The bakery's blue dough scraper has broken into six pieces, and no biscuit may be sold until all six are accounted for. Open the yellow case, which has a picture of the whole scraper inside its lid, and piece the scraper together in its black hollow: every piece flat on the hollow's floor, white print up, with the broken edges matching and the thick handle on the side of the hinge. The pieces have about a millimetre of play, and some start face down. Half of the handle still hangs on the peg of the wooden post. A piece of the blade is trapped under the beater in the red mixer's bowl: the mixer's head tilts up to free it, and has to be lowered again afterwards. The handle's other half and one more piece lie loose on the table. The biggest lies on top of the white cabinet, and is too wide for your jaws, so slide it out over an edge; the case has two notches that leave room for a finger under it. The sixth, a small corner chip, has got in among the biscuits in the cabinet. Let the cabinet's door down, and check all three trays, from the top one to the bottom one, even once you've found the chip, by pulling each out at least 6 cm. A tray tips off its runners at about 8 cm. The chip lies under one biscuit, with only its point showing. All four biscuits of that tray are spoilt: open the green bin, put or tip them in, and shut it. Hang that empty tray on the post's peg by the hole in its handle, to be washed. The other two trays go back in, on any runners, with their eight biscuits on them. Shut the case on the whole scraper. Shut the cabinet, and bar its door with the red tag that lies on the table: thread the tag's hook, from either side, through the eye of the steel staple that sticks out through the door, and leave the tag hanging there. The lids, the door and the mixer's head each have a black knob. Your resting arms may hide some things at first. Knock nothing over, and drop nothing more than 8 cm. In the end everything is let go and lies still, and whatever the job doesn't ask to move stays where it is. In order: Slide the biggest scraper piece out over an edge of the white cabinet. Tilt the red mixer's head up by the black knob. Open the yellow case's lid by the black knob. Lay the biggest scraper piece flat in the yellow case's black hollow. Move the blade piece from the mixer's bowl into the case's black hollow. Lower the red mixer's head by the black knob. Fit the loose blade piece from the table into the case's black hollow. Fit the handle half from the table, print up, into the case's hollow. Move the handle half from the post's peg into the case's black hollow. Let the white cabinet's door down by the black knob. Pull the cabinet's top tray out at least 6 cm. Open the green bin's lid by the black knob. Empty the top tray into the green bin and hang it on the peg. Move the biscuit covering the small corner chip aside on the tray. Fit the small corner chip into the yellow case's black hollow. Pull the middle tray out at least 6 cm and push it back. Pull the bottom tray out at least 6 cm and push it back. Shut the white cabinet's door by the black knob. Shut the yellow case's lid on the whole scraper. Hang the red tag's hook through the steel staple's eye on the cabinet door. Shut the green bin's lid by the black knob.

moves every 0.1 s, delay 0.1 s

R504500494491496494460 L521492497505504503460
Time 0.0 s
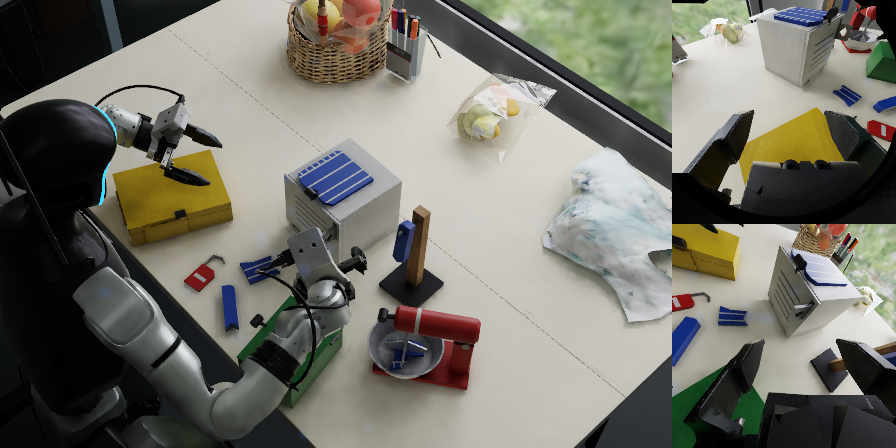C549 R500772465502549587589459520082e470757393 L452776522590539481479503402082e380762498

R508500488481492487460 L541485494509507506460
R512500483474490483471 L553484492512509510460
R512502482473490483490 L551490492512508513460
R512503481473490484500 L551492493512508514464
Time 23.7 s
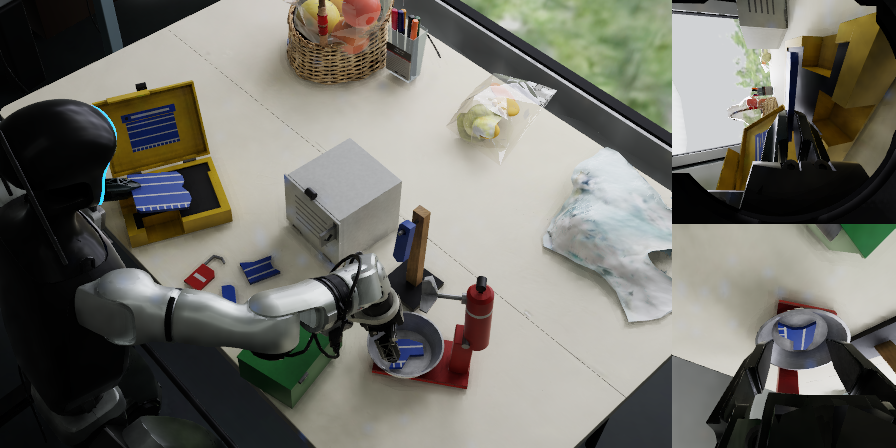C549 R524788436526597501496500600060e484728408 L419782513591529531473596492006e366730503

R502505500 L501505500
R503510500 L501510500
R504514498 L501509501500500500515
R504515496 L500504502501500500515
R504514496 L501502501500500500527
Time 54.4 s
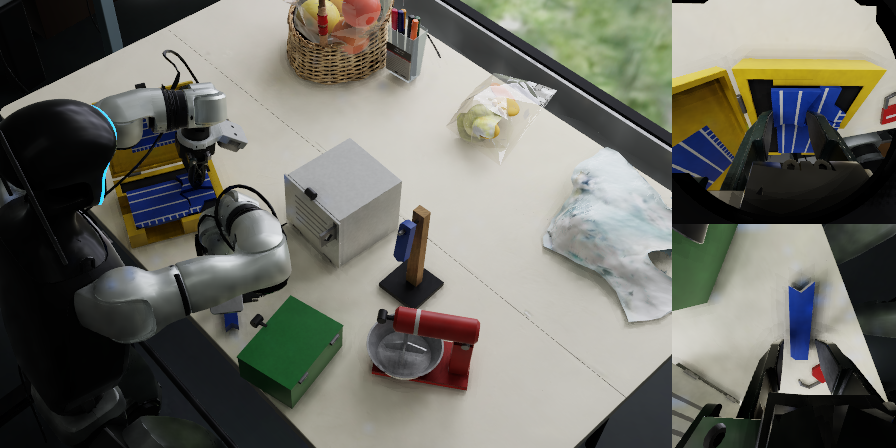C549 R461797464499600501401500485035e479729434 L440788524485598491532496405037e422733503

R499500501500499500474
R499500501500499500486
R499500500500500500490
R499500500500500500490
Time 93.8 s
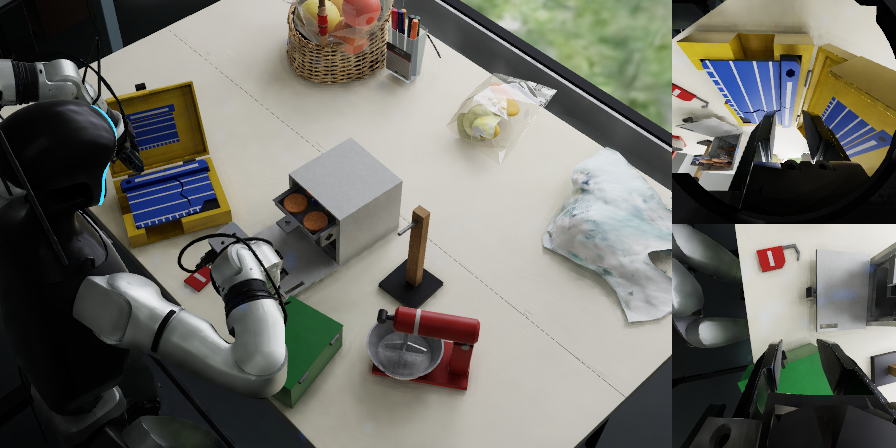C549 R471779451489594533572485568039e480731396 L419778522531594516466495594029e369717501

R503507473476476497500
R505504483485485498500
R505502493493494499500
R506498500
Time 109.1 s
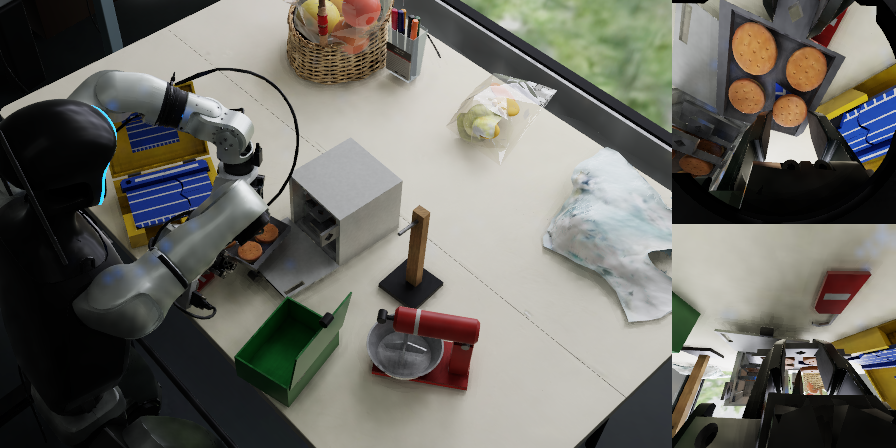C549 R460790477531584546417500556030e470718445 L465783497492599491404495528040e423721501

L521494486
L529496482
L529497485
L523500489
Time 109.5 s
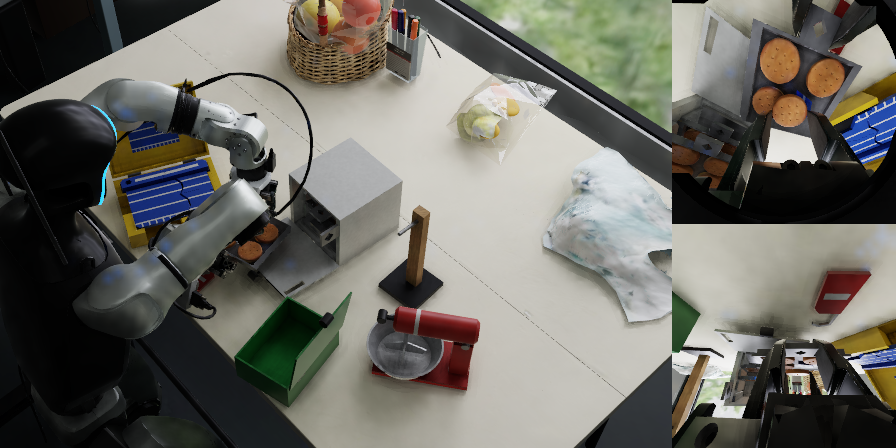C549 R460790477531584546417500556030e470718445 L472782491491599491405494530040e428723497

L516501494
L509501498
L505500498
L503499499500499499514
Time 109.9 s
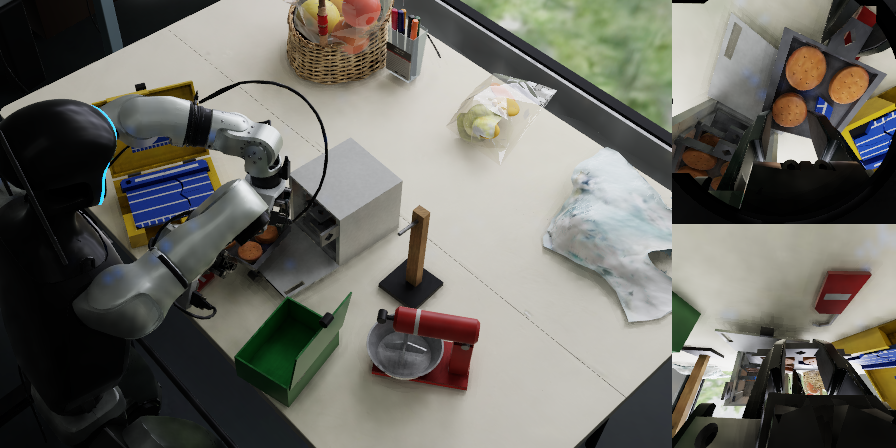C549 R460790477531584545417500556030e470718445 L476783490492599491404495529040e432726493

L501499499499499500511
L501499499499499500506
L501499498
L502499498
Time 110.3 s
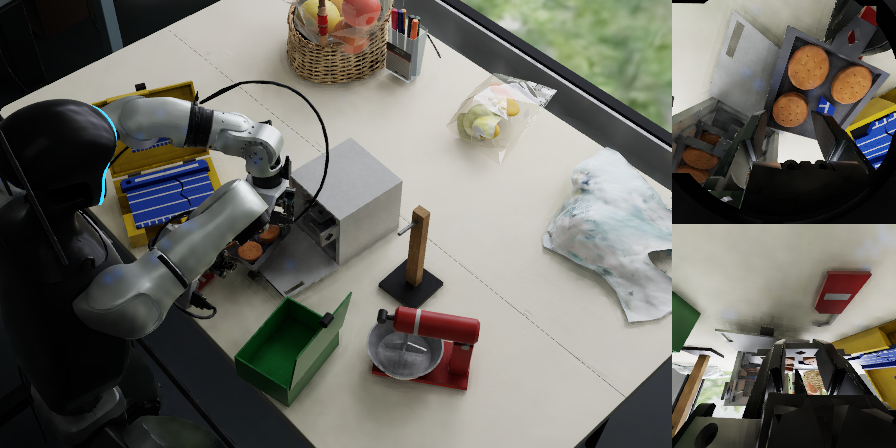C549 R460790477531584545417500556030e470718445 L476783490492599491404495528050e432726493

L501499498
hold
hold
hold
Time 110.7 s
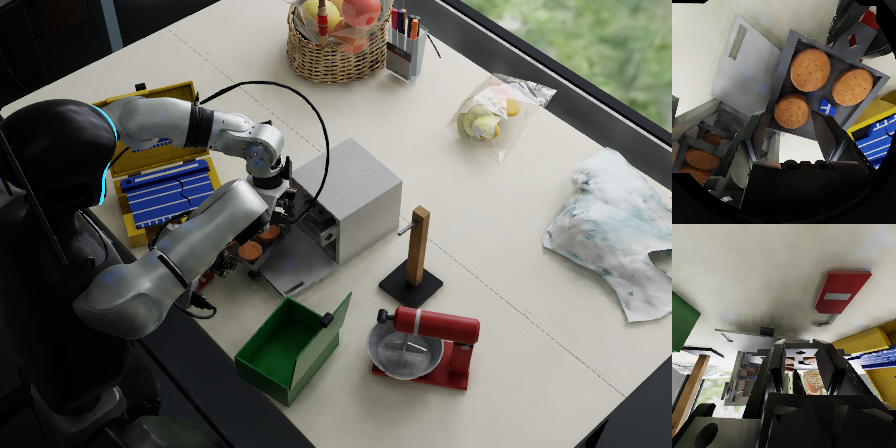C549 R460790477531584545417500556030e470718445 L477783489492599490404495528050e432725493

hold
L500491501
L500483501
L490486505
L480494509501501500500
L472501510501501500485
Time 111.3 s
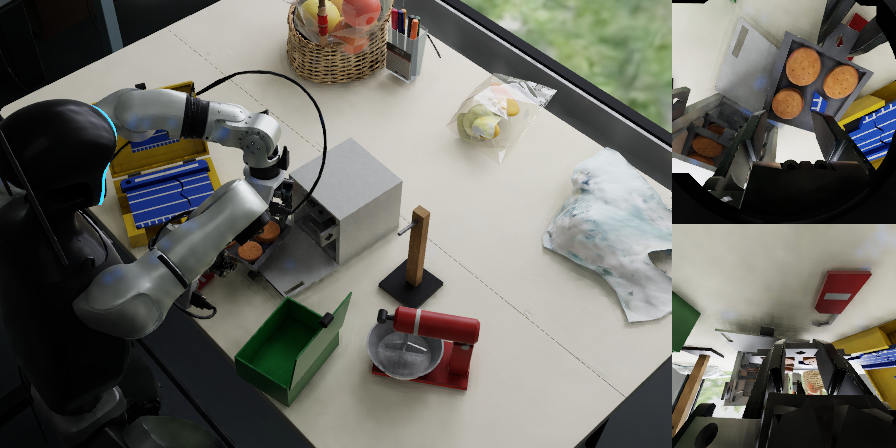C549 R460790477531584545417500556030e470718445 L474778492493599489404496526050e429722496

L471504510502502501485
L481503506501502501491
L492503501
L499502500
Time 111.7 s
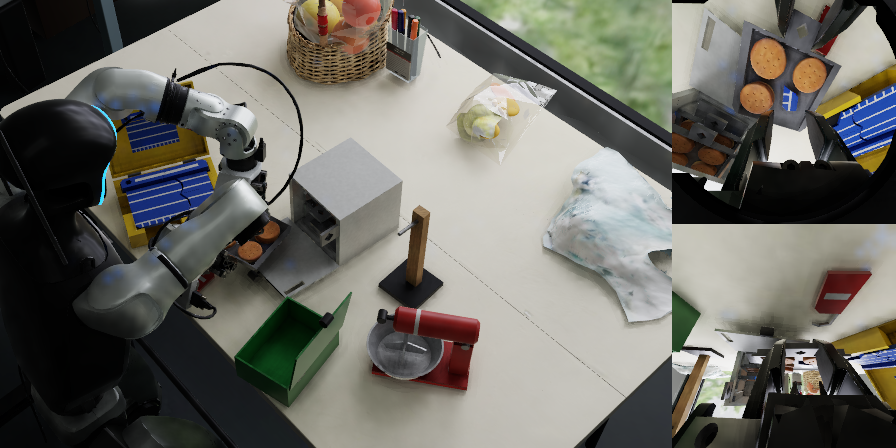C549 R460790477531584545417500556030e470718445 L466779494492599490404495527035e423718501

hold
hold
L499505500501502500491
L499509500501503500491
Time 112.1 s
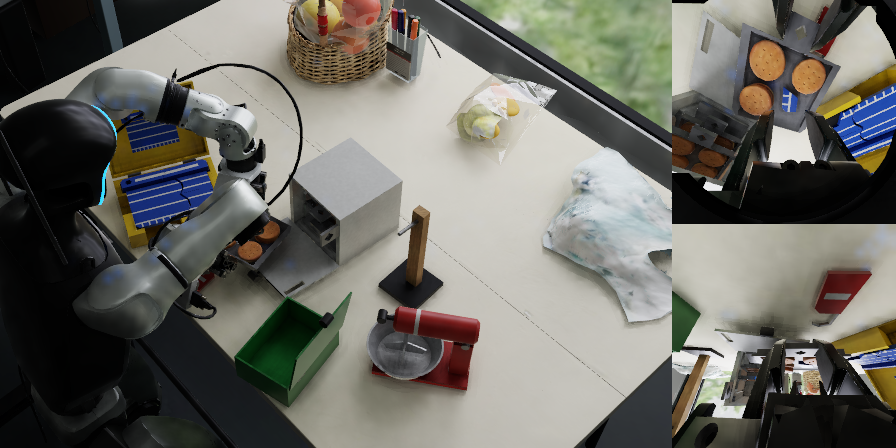C549 R460790477531584545417500556030e470718445 L467779494492599491404495528031e423719501

L498512499501505500495
L498513499501505500500
L498513499500503500500
L498514498
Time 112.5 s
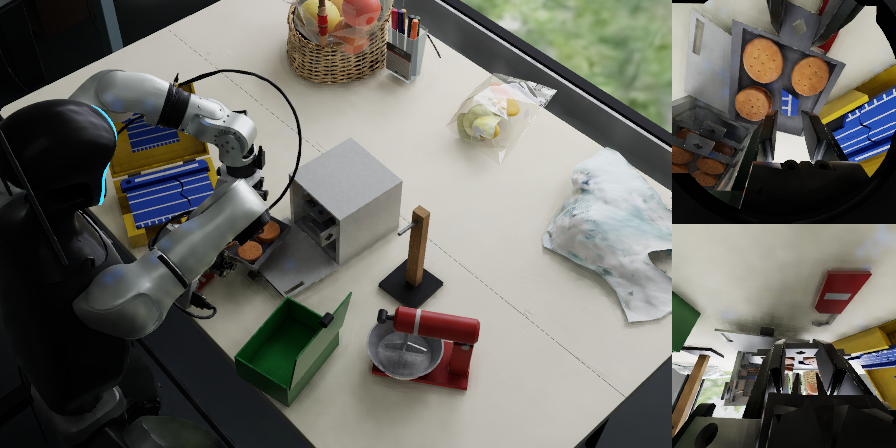C549 R460790477531584545417500556030e470718445 L466783494493599492406496533027e424720501

L498510498
L499506500
L500503500
L499503500
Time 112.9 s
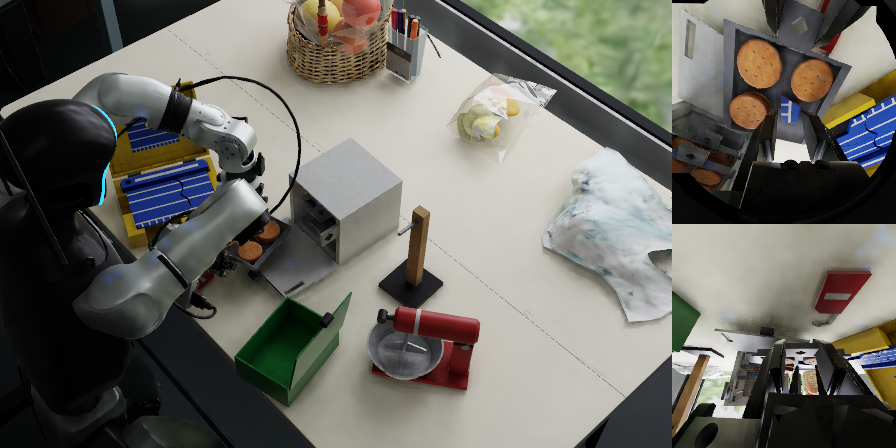C549 R460790477531584545417500556030e470718445 L466785493492599492406496533027e424721501

L499502500
L499502501
L499502501501500501482
L500501500500500501482
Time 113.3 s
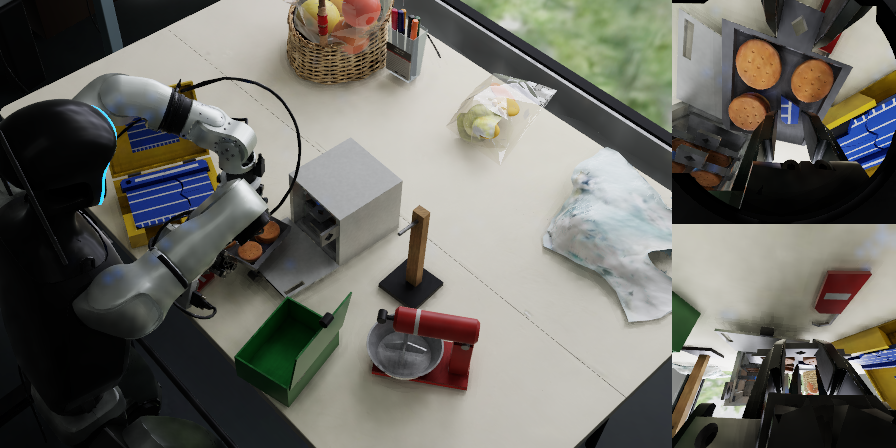C549 R460790477531584545417500556030e470718445 L466785493492599492406495533019e424721501

L500501500500500500490
L500500500500500500491
L500500500500500500491
hold
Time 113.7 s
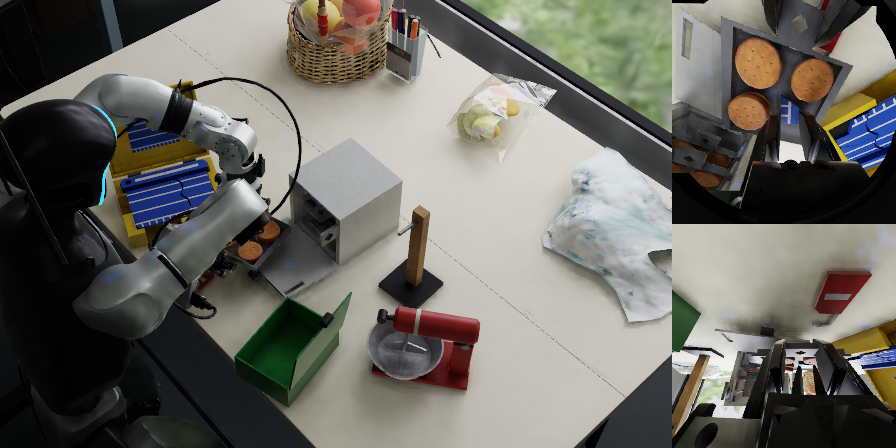C549 R460790477531584545417500556030e470718445 L466785494492599492406495533019e424721501

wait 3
L499485500
L499470500
L500474498
L501487495
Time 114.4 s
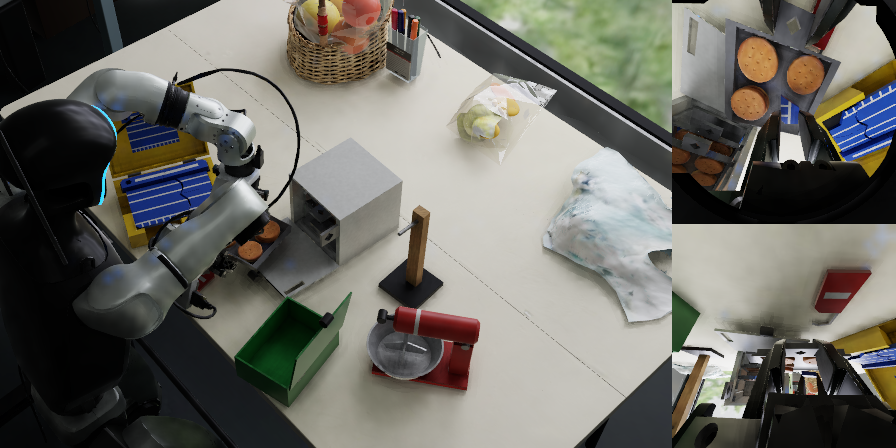C549 R460790477531583546417500556030e470718445 L466779495492599493406495533019e423719501

L500496496
L501496497
L502496498
L502496498
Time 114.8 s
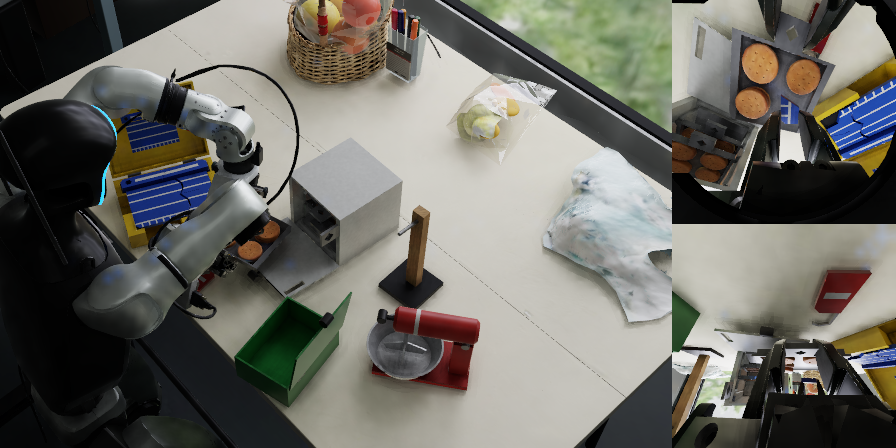C549 R460790477531584546417500556030e470718445 L465779494492599492406495533019e423718501

L502497499
L501498499
hold
hold
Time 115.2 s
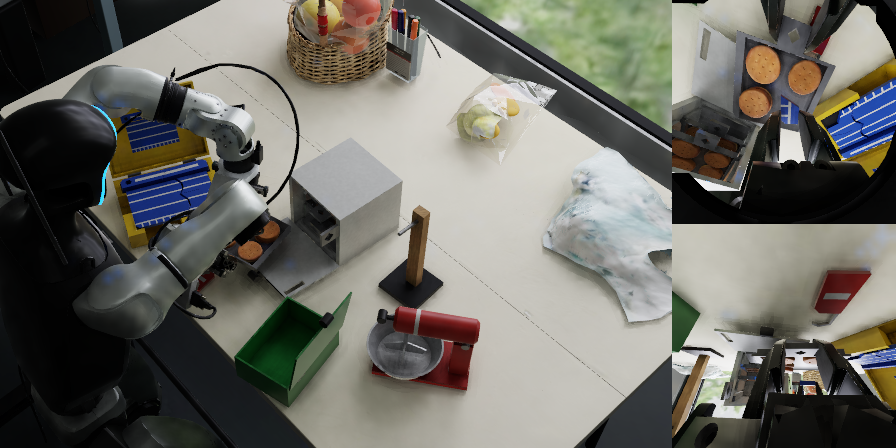C549 R460790477531584546417500556030e470718445 L466778493492599492406495533019e422718501

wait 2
L493502508500512500490
L485504515500525500490
L479506521501533500490
L477506521501536501490
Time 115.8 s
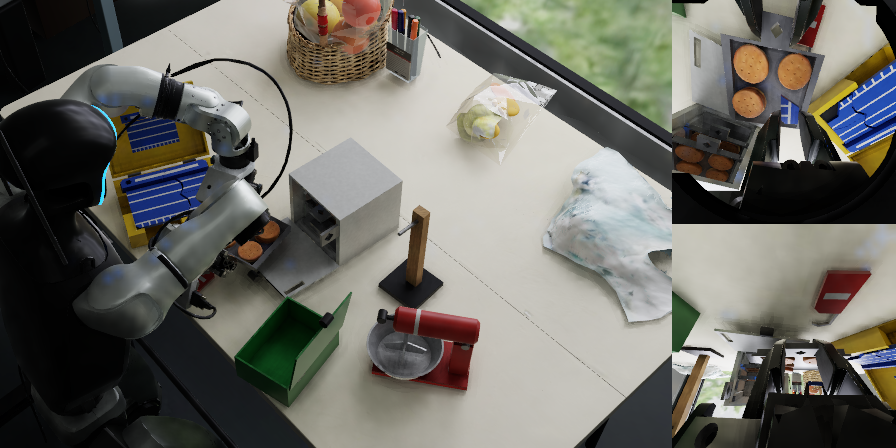C549 R460790477531584546417500556030e470718445 L462779498491599494415496553019e421719503

L477506521500536501490
L477506522500536501490
R502491495499509502490 L476508522501535501490
R503482490498517505490 L475510523501535501490
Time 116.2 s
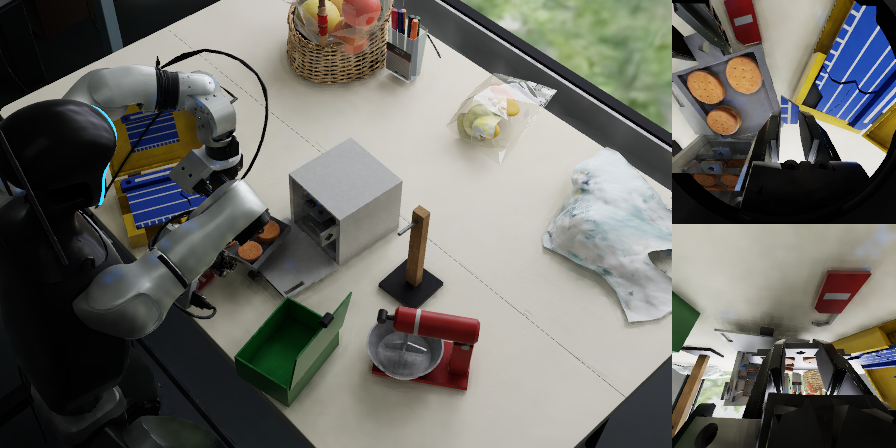C549 R460789477531584545418500557030e471717444 L455781504490599498445496583019e419724504

R505475489497523507490e510491484 L481516517501526502490
R504472492497524507490e509490484 L487520514502517502490
R503476493497524506490 L495514507502508501490
R501480492497524506490 L497506506502504501490
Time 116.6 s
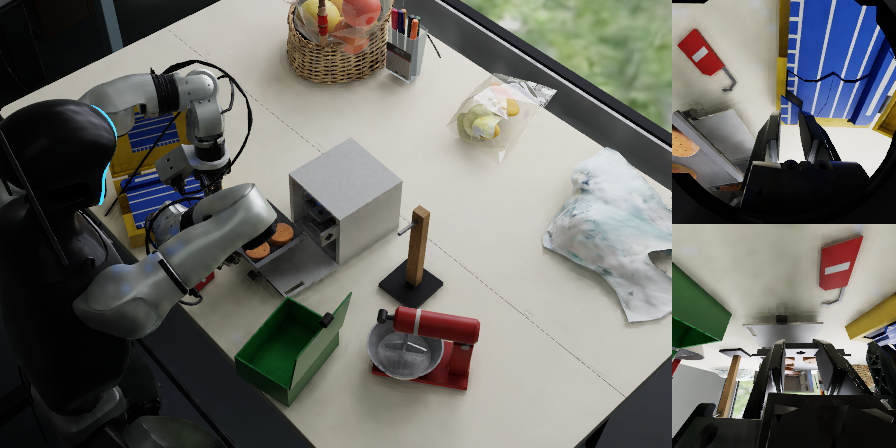C549 R462780473537587532439497579030e473715440 L450786509489599501466496594019e419729505

R502485490498525505490 L498502501
R503488489498526504490 L496503501
R502492488499526504490 L496503500
R501495487499526504490 L496503500
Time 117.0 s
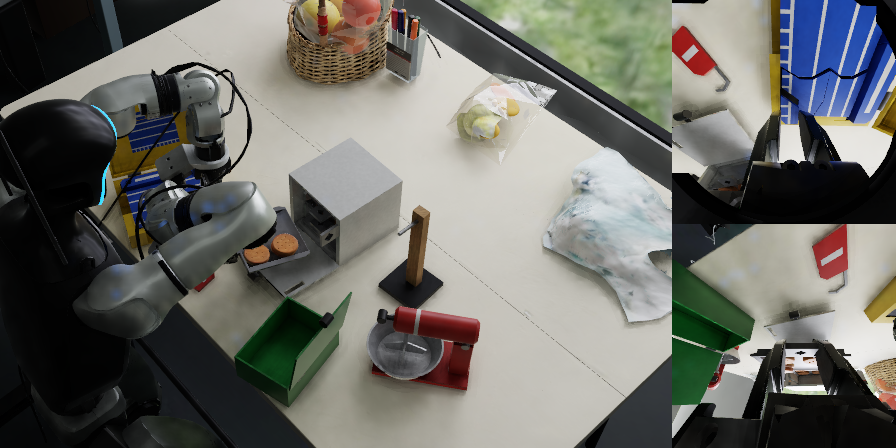C549 R463775469541590518464498593030e473714440 L450786509489599501467496594019e419729505

R500499485499527503490 L497502500
R500501484499527503490 Le500492500
R500503483499527503490 Le500490500
R500503483500527503490 L499501502
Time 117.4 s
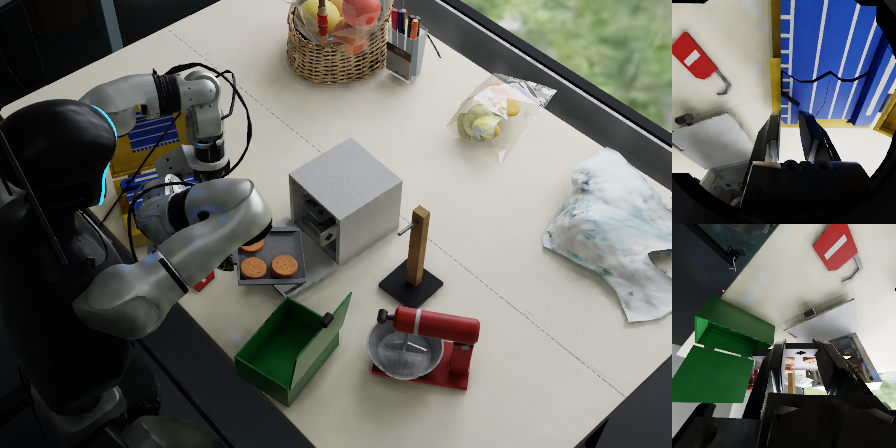C549 R463775464542591504495498600030e472716443 L450786509489599501469496595019e420729505

R499505482499527503490 L498502501
R500506481499527502490
R499507480499527502490e485480507
R497508477499527501490e485478507
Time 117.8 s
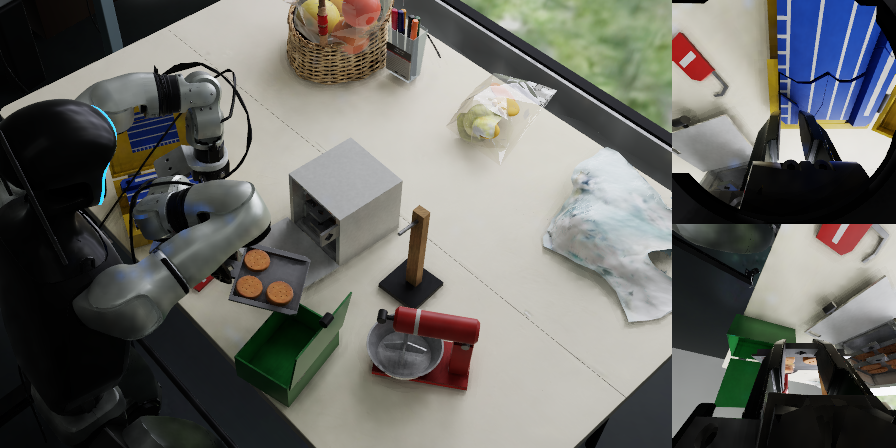C549 R464777460540592492524498597030e471717444 L449787509487599501468495595019e420727505

R491508468497530503490e489484505 Le501490498
R488509464497533505490 Le502490498
R487506473497525505490
R491502485497513504490e498495500 L499502500
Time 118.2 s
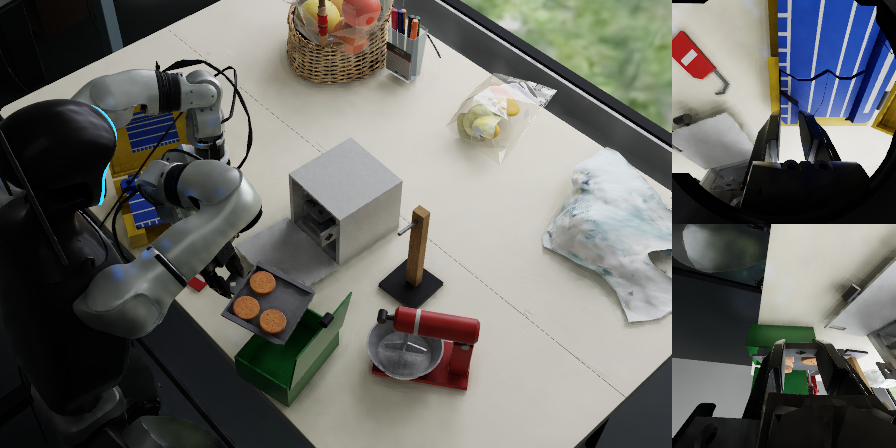C549 R462779452533592480553500585030e468712445 L449787509488599501469495595019e420725504

R497500496499503501490e497495500
R499501498
R499501498
R499501498
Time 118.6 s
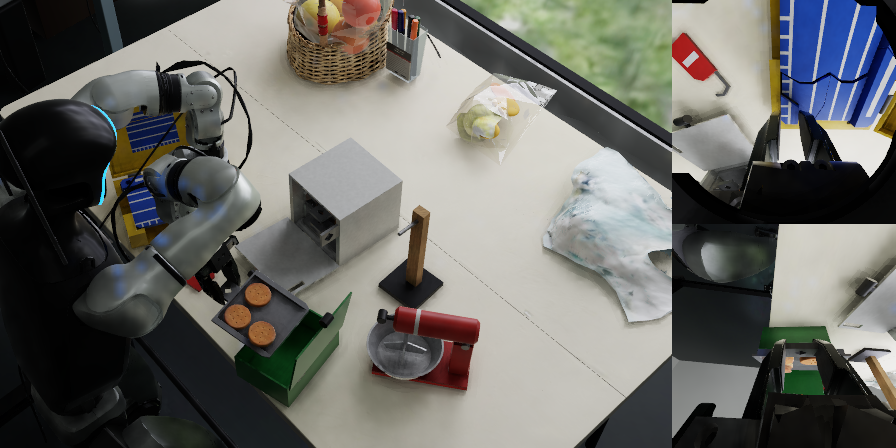C549 R462779452532592479556499583030e468711445 L449787509488599500468496595019e420725504

R498501498
R499501498
hold
hold
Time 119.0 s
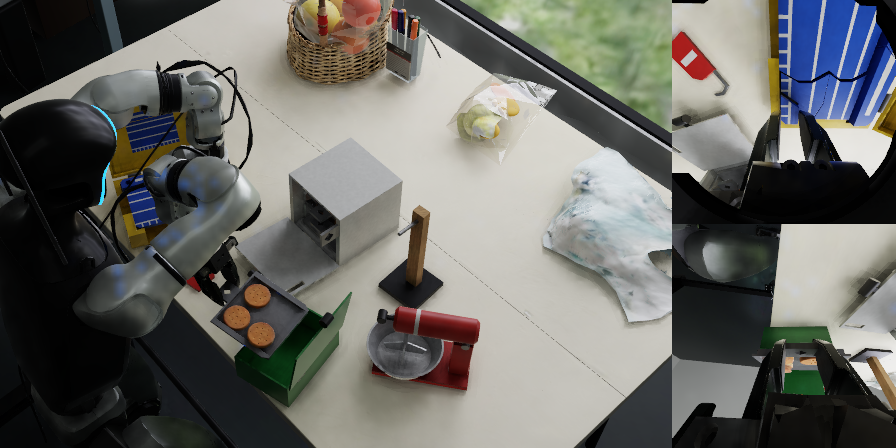C549 R462779451532592478556500583030e469712444 L449787509488599501468495595019e420725504

hold
R497500502501500503490 L500502500
R495499503503500505490 L500504500
R494495506508500510490 L499504499
R495492506511500515490e516488473 L498504499
R496494506509499511490e509486479 L498503499
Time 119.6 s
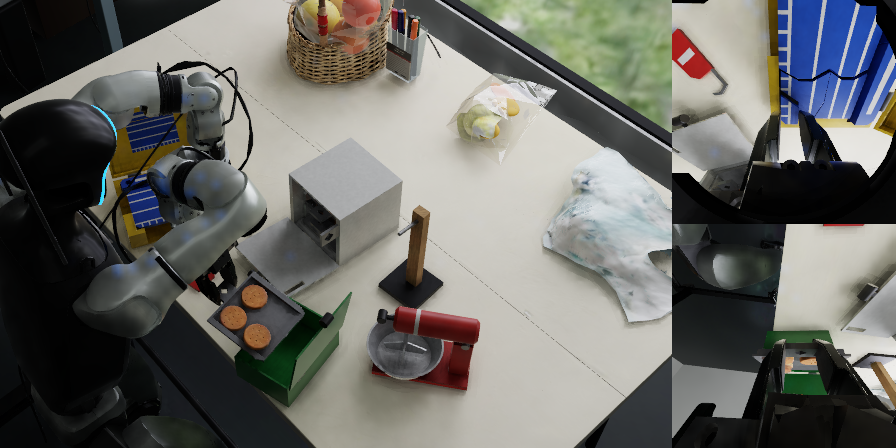C549 R460778452520596483558502581030e471711441 L450788509489599501469495595019e420725504

R497497506505497505490 L498502499e502495498
R499497502506498508490 L498502499e502494498
R503492501510499513490 L498502499
R503492502511498512490e513492464 L499502498
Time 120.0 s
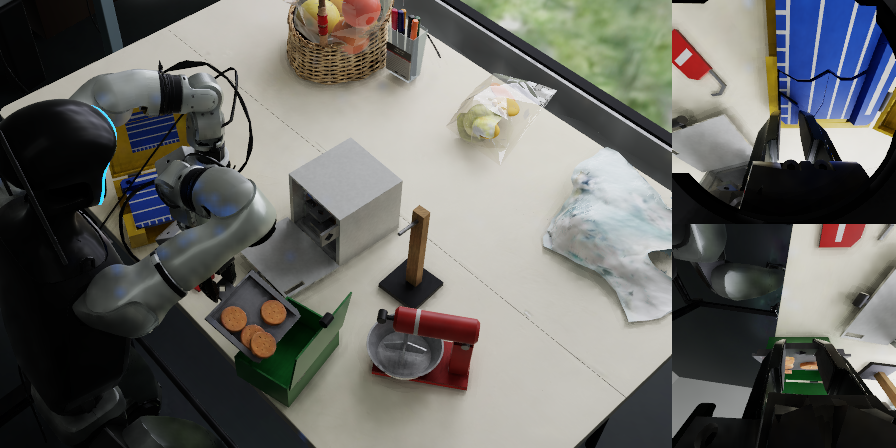C549 R460776451509599491558502581030e475708433 L449788509488599502469495595019e421724504

R500494503508496508490e506493476
R501494501507497508490
R504493500508498510490
R505491500510498512490
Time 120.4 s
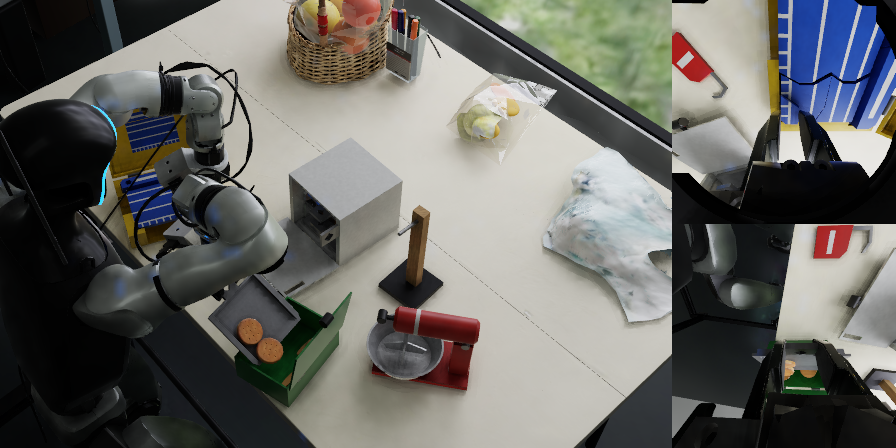C549 R461774451497600500558501582030e478707420 L449788509488599501469495595019e421724504

R505490499510497513490 Le503493497
R504492499508497510490 Le503493497
R502495501506496506490
R503492499507497509490 L498502500
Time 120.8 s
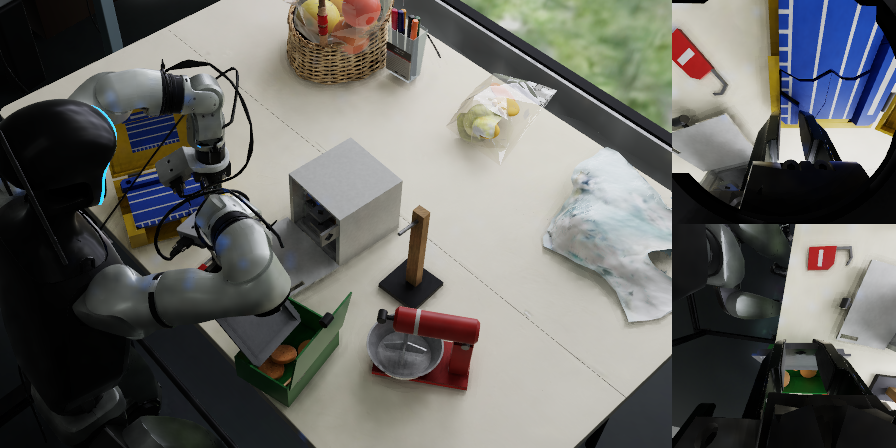C549 R463771450484598510557501582030e479708407 L449788509488599501469495595019e421722503

R507487497510498514490
R511483496513499517490
R511482496514497517490
R507488499510497511490
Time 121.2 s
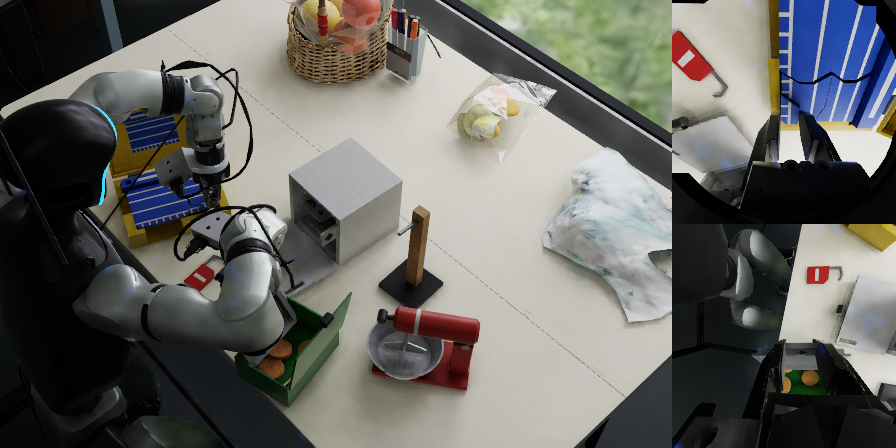C549 R465766448464590523558502582030e478711397 L449788509488599501468495595019e421722503

R504493501505497504490
R501497502
R501499502
R501499502
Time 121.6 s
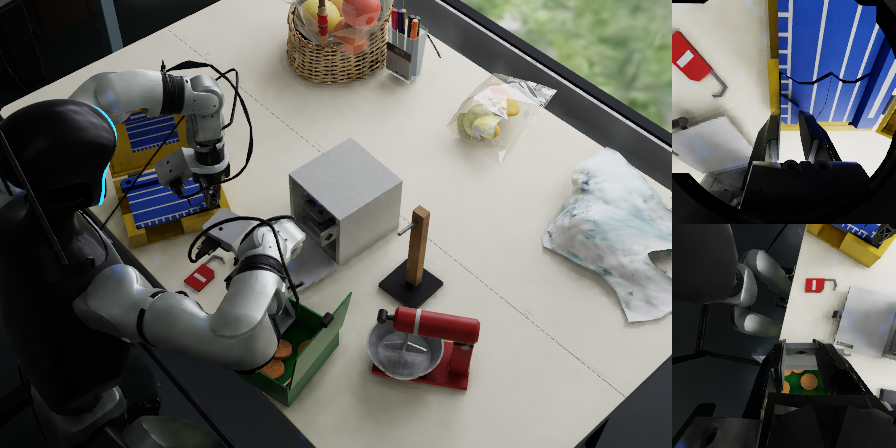C549 R466764447460588526556501583030e476713394 L449788509488599501469495595019e421722503

R501499502
R501499502
R501499502
hold
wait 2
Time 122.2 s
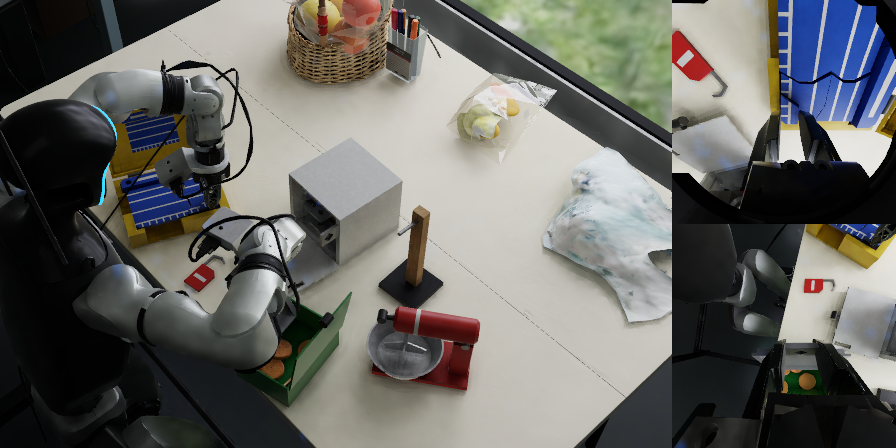C549 R466764448460588526556500583030e476713393 L449788509488599501469495595019e421722503

hold
R505486496503500505490 L499500500
R509473493507500510490 L499500499500499500490
R521468497511510511490
R529470504513519509490
R540479511512528506490
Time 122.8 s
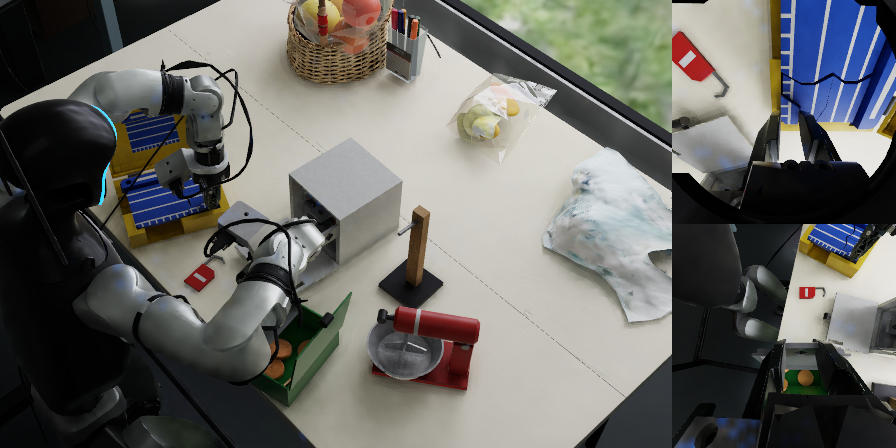C549 R473756447456581539564498577030e474713390 L449788509488599500468496595019e421722503

R547485516511531504490
R552492518511534504490
R553496518511535504490 Le503495497
R550498517511536503490 Le503495496
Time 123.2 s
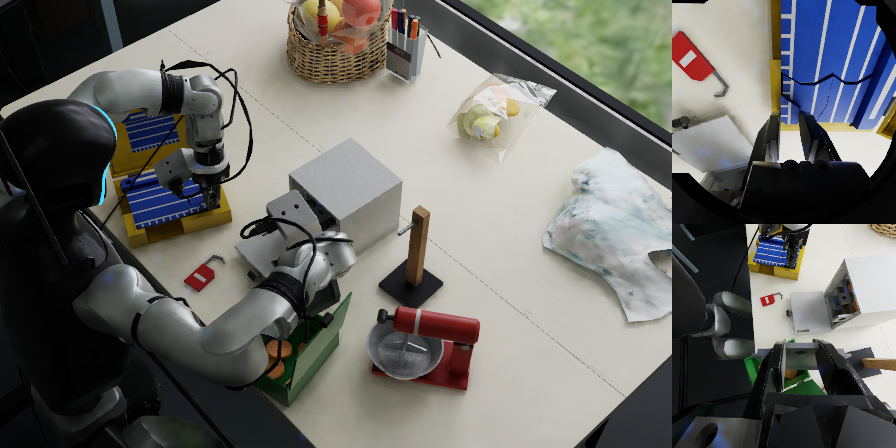C549 R490753453473573563589493546030e474714389 L449788509488599501468495595019e421722503

R546499515510536503490
R540500512510536502490 L499502499
R537501511509535502490
R532500510509535502490
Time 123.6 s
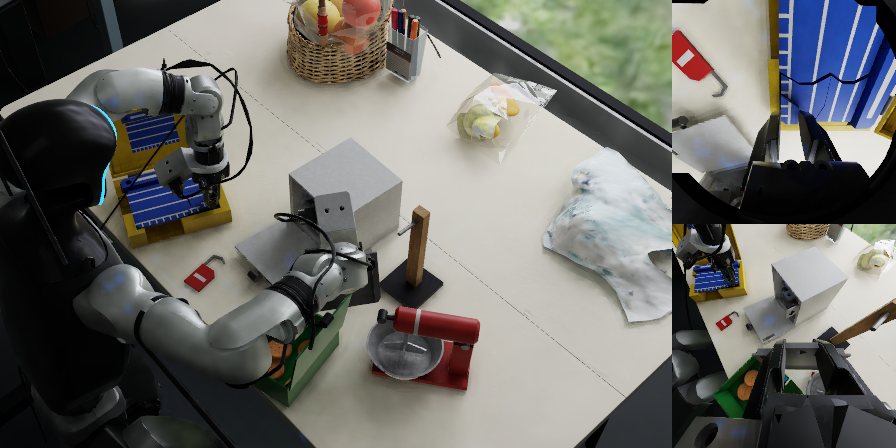C549 R506754458504565576600491502030e475715390 L449788509488599501468495595019e422721502

R530499509510535502490
R525499508510535502490
R523499507510535502490
R523498508509534502490
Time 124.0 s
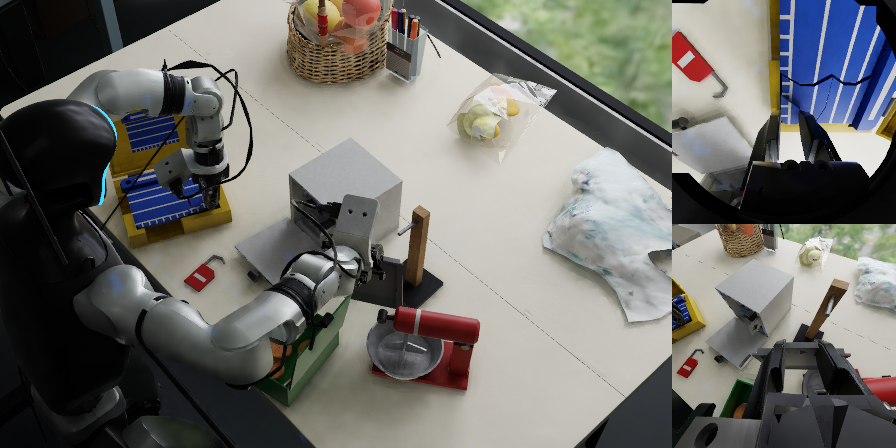C549 R516756460537558572591493459030e477717392 L449788509488599501468495595019e422721502

R524498509508535503490e510516512
R524498513501525506490e515521521 Le503495497
R523494517497514508490 Le503495496
R519480513499506503490
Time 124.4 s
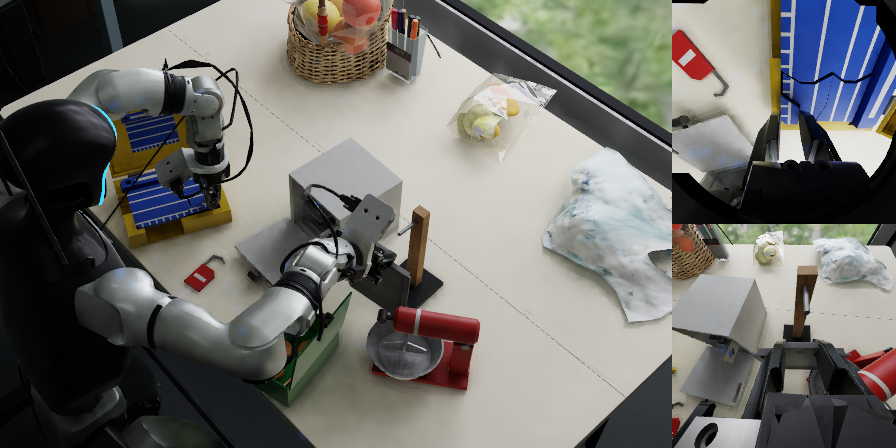C549 R524759466552561559575499434030e480722397 L450788509489599501468495595019e422720502

R512489500499504501490 L498501500
R505492497
R502493500
R500493502
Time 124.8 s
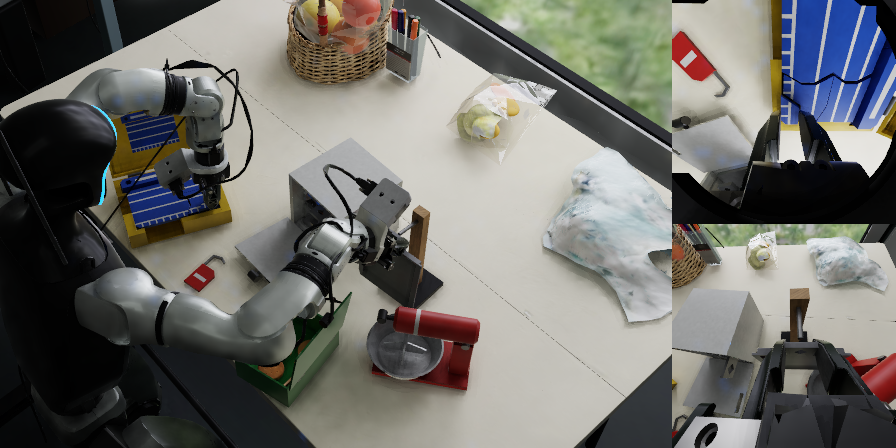C549 R526758466553564556573499431030e482722401 L449788509488599501468495595019e423720502

R500493501
R501494501
R500496501
R500498500
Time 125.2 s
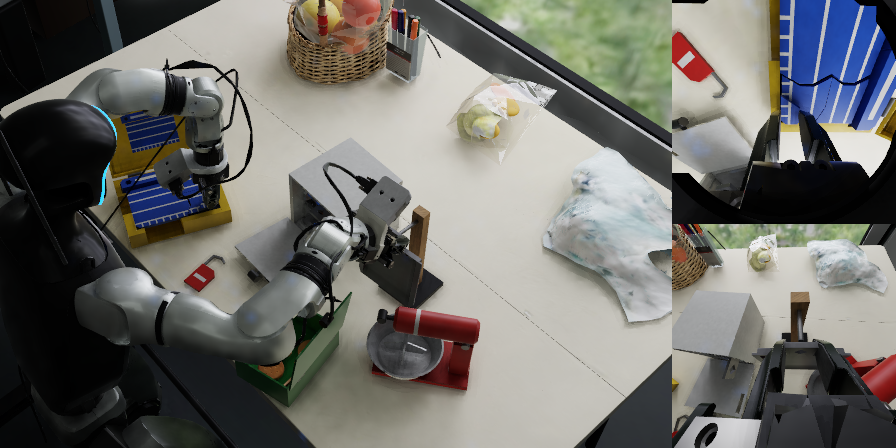C549 R526756466554563556573499432030e482722401 L449788509488599501468495595019e423720502

hold
hold
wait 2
R503499503 L500500500500500500514
R506500506 L500500500500500500509
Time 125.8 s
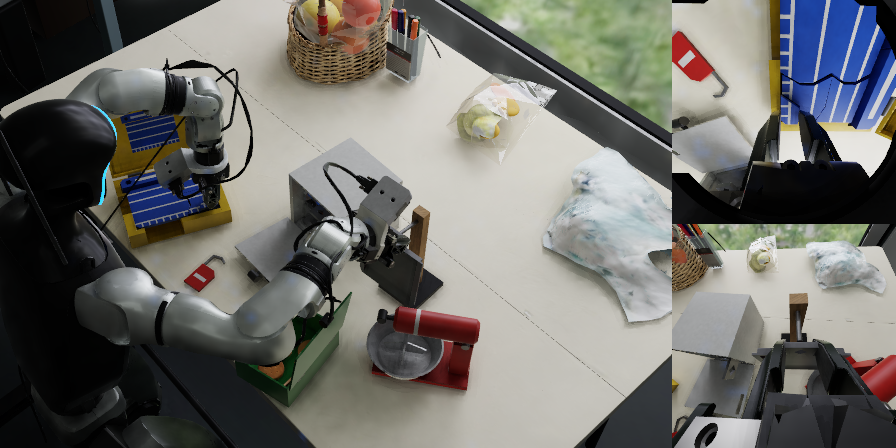C549 R527756466554562556573499431030e482722402 L449788509488599501468495595022e423719502

R507502508501500500490 L500500500500500500505
R509504506
R506503504e502509506
R503502502e502508503
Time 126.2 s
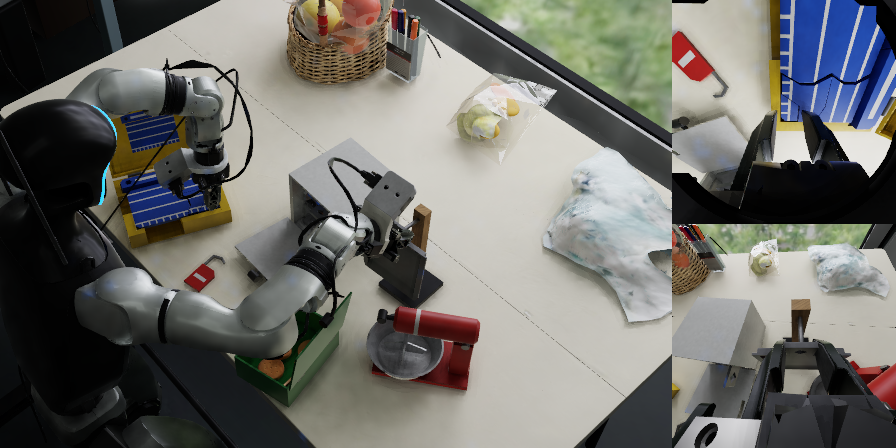C549 R529756469554562557573500432030e483723404 L449788509488599501468495595028e423719502

hold
hold
hold
hold
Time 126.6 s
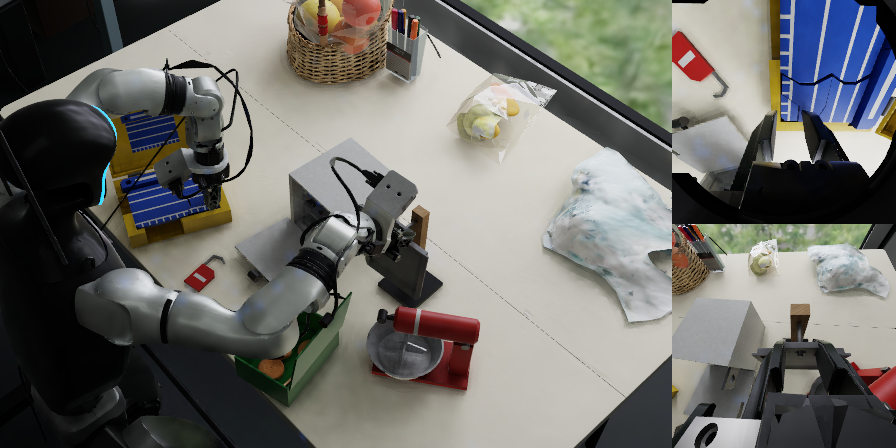C549 R529756469554562557573500432030e483724405 L449788509488599501468495595028e423719501

R504502503500501499490 L500489500
R507502507 L500478500
R510502508501502499490 L499482500
R510502508 L497493500
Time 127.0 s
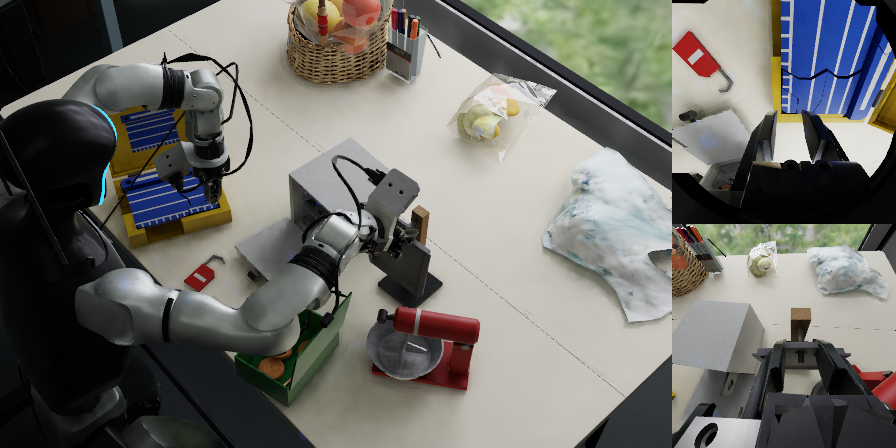C549 R531757471555561557572500431030e483725407 L450783509489599501468495595028e422717501

R507501505500502499515e501509508 L498499501
R504501501500501499515e501510504
R501499499500500499511
R500499499
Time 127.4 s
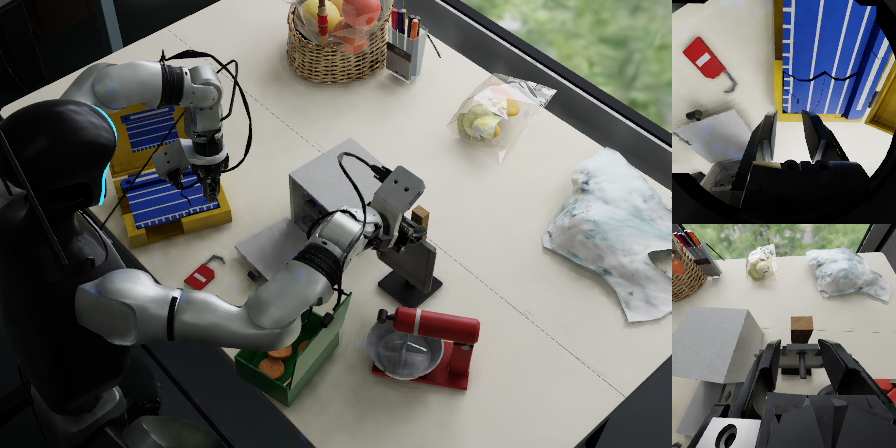C549 R533757472556559557571500430044e484728409 L449782508488599501468496595028e422716501

R499501499
R499503499
R499503499
R500502499
